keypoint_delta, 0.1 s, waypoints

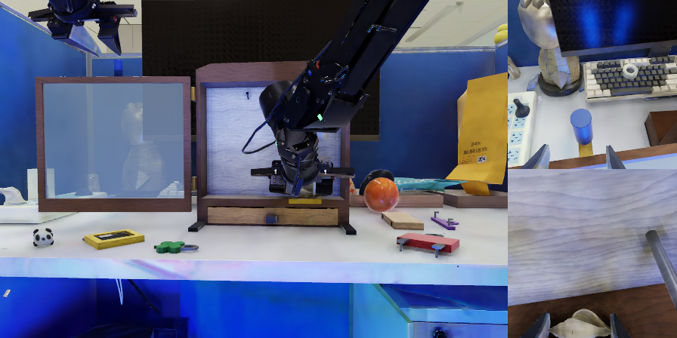R 92 63 605, 18 50 85, 98 1 -21, 37. L -256 -189 573, 10 43 90, 99 1 -12, 35. Camera 124, 0 3 100, 100 0 0

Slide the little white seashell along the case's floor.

R500500501506500499497500500 L499501500506499499497500501
